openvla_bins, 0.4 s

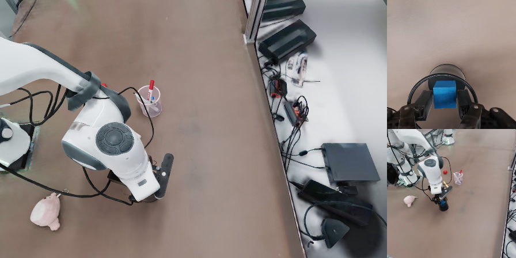R -152 183 799, 0 46 89, -18 87 -45, 37. Camera 863, 0 -45 -89

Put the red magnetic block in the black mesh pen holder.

124 103 90 128 128 127 196
